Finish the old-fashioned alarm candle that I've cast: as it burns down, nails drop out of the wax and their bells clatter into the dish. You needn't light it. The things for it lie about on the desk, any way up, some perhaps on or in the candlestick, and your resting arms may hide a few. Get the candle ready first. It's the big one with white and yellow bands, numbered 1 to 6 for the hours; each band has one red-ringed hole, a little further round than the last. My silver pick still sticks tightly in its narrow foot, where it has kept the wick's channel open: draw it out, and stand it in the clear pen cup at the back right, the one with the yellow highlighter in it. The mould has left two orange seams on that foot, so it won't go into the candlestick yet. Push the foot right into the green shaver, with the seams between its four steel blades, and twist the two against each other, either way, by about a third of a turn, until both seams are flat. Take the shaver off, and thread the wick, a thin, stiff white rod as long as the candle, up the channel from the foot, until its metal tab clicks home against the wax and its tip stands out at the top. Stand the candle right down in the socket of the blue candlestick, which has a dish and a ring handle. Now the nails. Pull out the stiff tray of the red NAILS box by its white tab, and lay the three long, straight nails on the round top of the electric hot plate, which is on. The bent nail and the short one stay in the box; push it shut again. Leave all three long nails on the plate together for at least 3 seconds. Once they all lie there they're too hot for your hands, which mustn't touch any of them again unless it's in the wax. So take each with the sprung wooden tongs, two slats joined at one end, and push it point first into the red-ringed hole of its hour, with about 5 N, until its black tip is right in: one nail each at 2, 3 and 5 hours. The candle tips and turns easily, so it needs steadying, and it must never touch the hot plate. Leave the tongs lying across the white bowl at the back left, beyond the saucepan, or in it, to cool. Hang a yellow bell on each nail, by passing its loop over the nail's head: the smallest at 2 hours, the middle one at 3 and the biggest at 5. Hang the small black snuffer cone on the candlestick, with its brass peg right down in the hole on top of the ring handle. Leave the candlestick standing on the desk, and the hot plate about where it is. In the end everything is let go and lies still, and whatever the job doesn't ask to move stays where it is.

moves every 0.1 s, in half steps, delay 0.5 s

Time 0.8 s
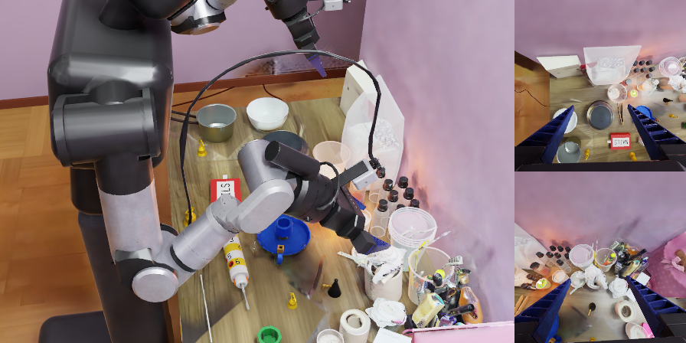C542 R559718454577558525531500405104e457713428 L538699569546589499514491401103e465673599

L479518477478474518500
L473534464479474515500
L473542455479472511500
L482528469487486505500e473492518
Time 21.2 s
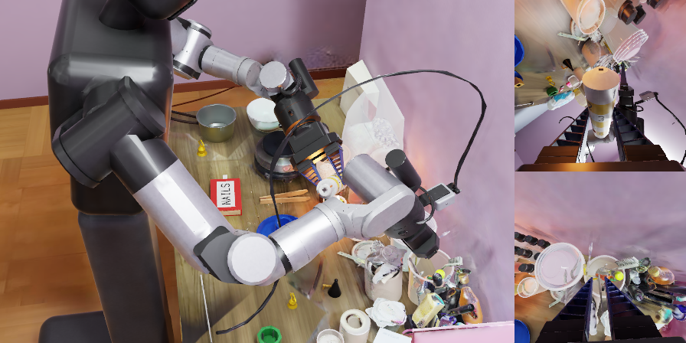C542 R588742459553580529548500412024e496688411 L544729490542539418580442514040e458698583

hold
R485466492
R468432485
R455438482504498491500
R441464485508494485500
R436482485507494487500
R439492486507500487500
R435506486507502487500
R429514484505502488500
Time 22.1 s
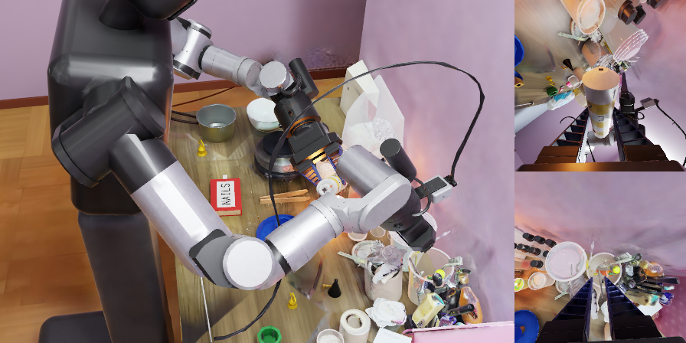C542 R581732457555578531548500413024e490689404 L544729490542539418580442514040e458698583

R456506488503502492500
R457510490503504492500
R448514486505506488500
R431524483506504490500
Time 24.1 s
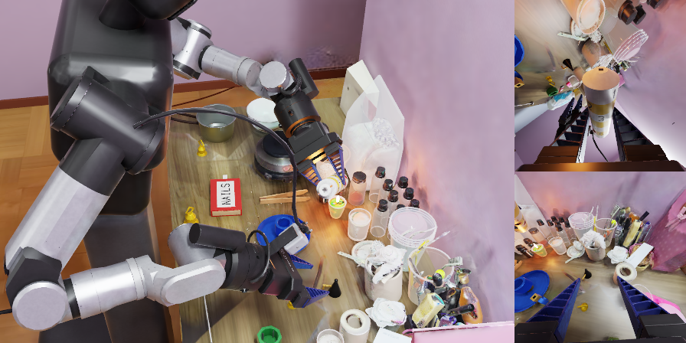C542 R530746442582548531536498407070e414692399 L544729490542539418580442514040e458698583

R461528481
R463530480501504497500
R458530474503504492500
R446544469502506495500
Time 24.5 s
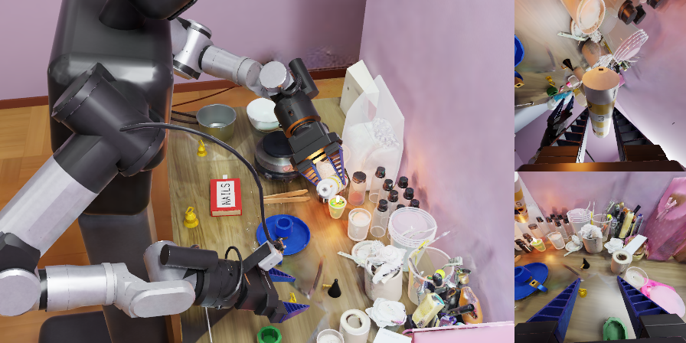C542 R521752438586543529532499405070e405687402 L544729490542539418580442514040e458698583

R464528478
R473524482501502497500
R478520482502502495500
R478524482503502496500e499506507
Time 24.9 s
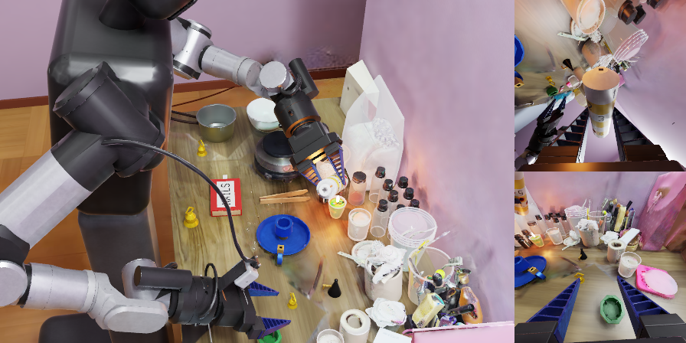C542 R512758433589538526529499404070e401684403 L544729490542539418580442514040e458698583

R484518486
R487514484499502498500
R492508488
R494508492501502497500
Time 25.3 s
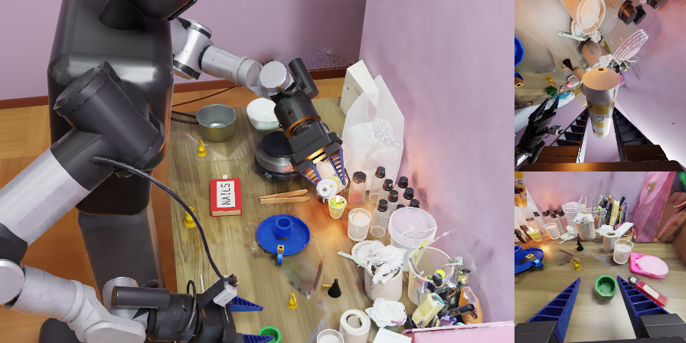C542 R505763428591534525526499404070e400683404 L544729490542539418580442514040e458698583

R496506493
R495508494
R495506494
R495506494
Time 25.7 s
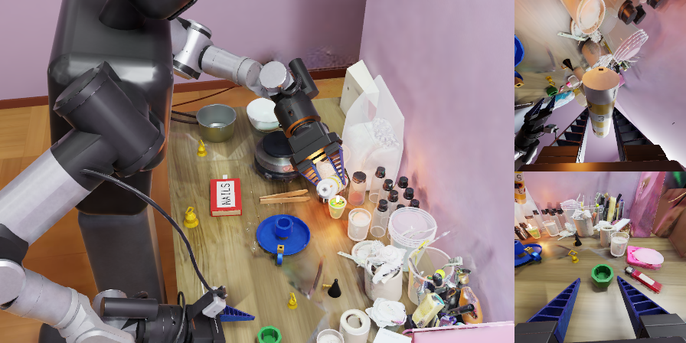C542 R502766426591533524525500403070e400684404 L544729490542539418580442514040e458698583

R496504497
hold
hold
hold
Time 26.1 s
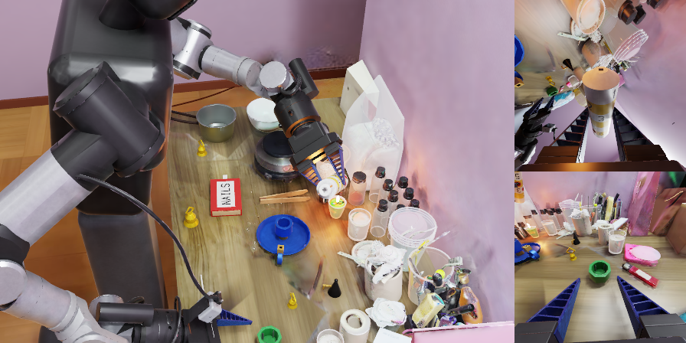C542 R501767425592532523525500403070e401685405 L544729490542539418580442514040e458698583

hold
hold
hold
hold
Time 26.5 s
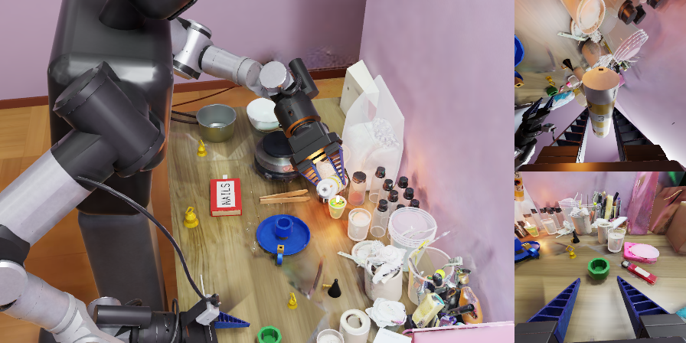C542 R500768424592532524525500403070e401685405 L544729490542539418580442514040e458698583

R515504504501502497500
R530508505
R522506504
R517506503
R519508502
R520506504498502501500
R511504499
R511500499
R513500500
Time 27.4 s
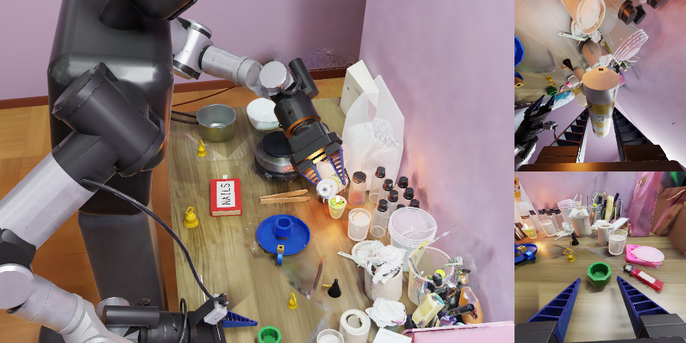C542 R505769426592530523524500403070e403688405 L544729490542539418580442514040e458698583

R512502501
R512502501
R511504499
R511504499
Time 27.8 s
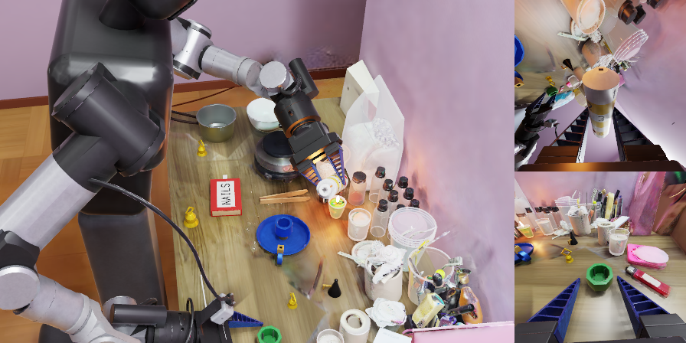C542 R507770426592531523524500403070e404690406 L544729490542539418580442514040e458698583

R505502497500502500460
R501500497500502500460
R501500497500500500460
R500500496500500500460
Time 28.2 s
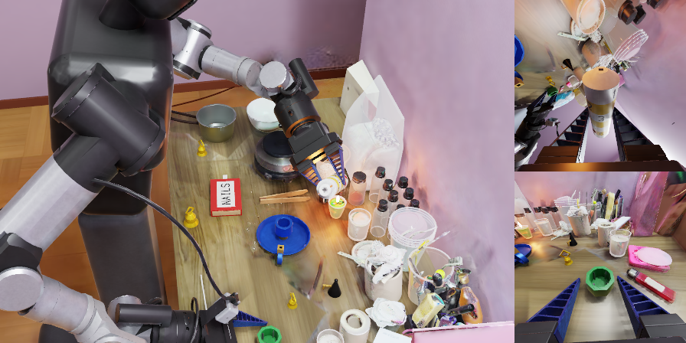C542 R510771427592531523524500403070e405691406 L544729490542539418580442514040e458698583

R501500497500500500460
R499500498500500500460
hold
hold
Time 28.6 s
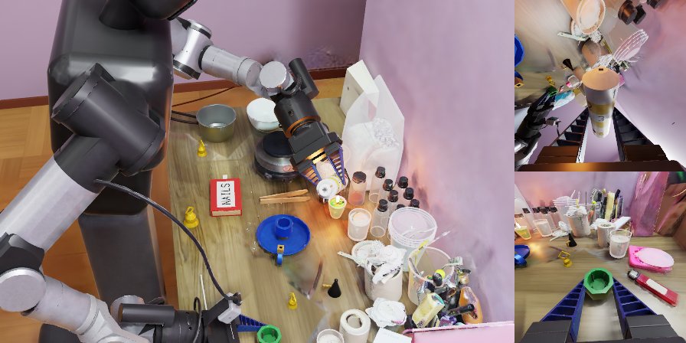C542 R510771427592531522524500403046e406691407 L544729490542539418580442514040e458698583

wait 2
R502474513502498504490 L496492502498504487490
R504446525502494508490 L490484503497510477490
R505448522502494504490 L492488502498506483490
R504464538504490507490 L495490503497504486490
R503474559504484516490 L494484501497506481490
R507466572506480517490 L494486501497508481490
